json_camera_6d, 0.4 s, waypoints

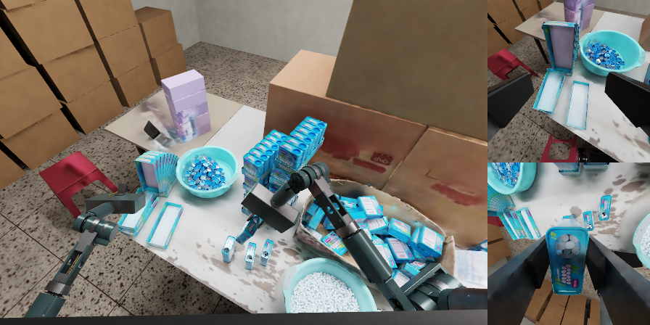R 39 192 763, -32 53 78, 81 58 -6, 34. L -417 119 872, -2 -13 99, 100 1 2, 80. Base. Camera 1047, 0 -67 -75
{"right": {"position": [0.039, 0.192, 0.763], "rotation": [0.487, -0.616, 0.619, 0.811, 0.583, -0.058], "gripper": 0.034}, "left": {"position": [-0.417, 0.119, 0.872], "rotation": [0.016, -0.992, -0.126, 1.000, 0.013, 0.022], "gripper": 0.080}, "base": [0.000, 0.000, 0.000]}

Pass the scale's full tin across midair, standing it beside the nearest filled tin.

{"right": {"position": [0.008, 0.168, 0.753], "rotation": [0.534, -0.629, 0.565, 0.792, 0.606, -0.075], "gripper": 0.030}, "left": {"position": [-0.417, 0.119, 0.872], "rotation": [0.016, -0.992, -0.125, 1.000, 0.013, 0.023], "gripper": 0.080}, "base": [0.000, 0.000, 0.000]}
